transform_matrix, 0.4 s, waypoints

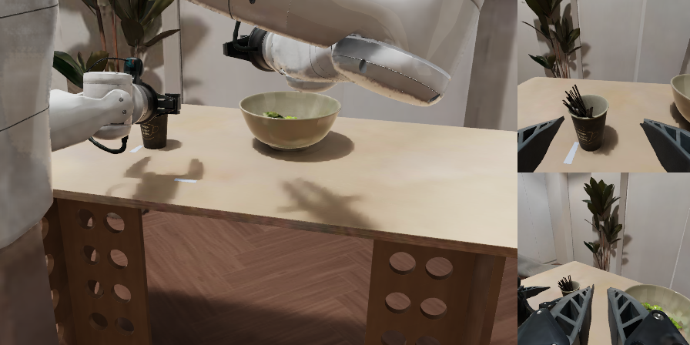R 481 -163 257, 77 63 -14, 63 -77 0, 15. L 519 54 121, 95 20 -26, 20 -98 -1, 84. Camera -513 -510 450, 88 29 -38, 31 -95 0
right matrix: 0.106 0.634 0.766 0.481 0.087 -0.774 0.628 -0.163 0.991 0.000 -0.137 0.257; gripper: 0.015
left matrix: 0.255 0.202 0.946 0.519 0.046 -0.979 0.197 0.054 0.966 -0.007 -0.259 0.121; gripper: 0.084

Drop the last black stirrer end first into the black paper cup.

right matrix: 0.106 0.633 0.767 0.481 0.088 -0.774 0.627 -0.163 0.991 0.001 -0.137 0.257; gripper: 0.016
left matrix: 0.250 0.188 0.950 0.513 0.047 -0.982 0.182 0.052 0.967 -0.001 -0.254 0.131; gripper: 0.085
